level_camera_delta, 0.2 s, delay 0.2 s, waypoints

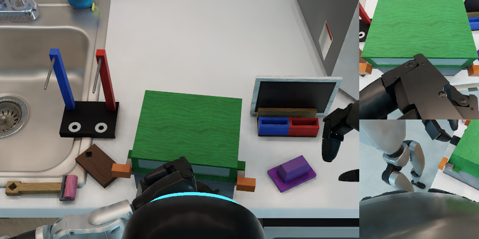R 207 609 364, -60 75 -28, -41 2 91, 26, tips -43 67 121, -38 99 115, -61 44 48. L -9 674 367, 6 75 66, 99 2 -11, 38, tips 40 64 123, 42 108 118, 60 45 48. Camera 757, -1 81 59, 100 2 0

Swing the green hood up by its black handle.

R500500500500500500506t500501500i500499500 L501507506499499499505t500501500i500499500
